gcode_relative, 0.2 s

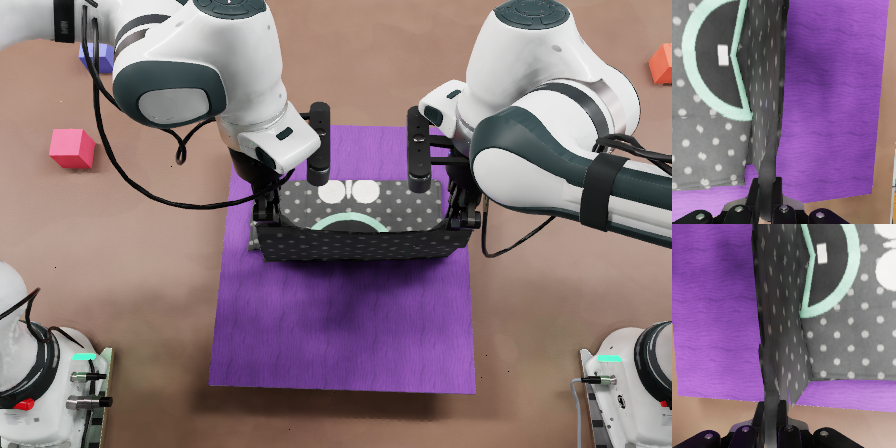R 186 -160 269, -26 6 -96, 96 -5 -26, 12. L 194 109 266, -30 -3 -95, -95 0 30, 12. Camera -96 7 1032, 34 1 -94, 0 -100 -1

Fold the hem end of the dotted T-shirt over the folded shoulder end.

T1 G91 G1 X33.5 Y-0.3 Z-7.4 A-0.1 B2.8 C0.0 S0.0
T2 G91 G1 X33.7 Y-0.9 Z-7.0 A-0.1 B2.9 C-0.4 S0.0
